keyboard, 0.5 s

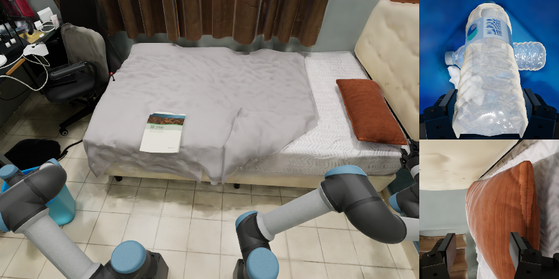R 911 847 673, 25 18 95, -6 98 -17, 49. L -977 1250 613, -1 100 0, 90 1 -44, 57. Camera 1475, 0 76 65, 100 0 0

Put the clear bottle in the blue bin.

R> x1 L> r1 x40
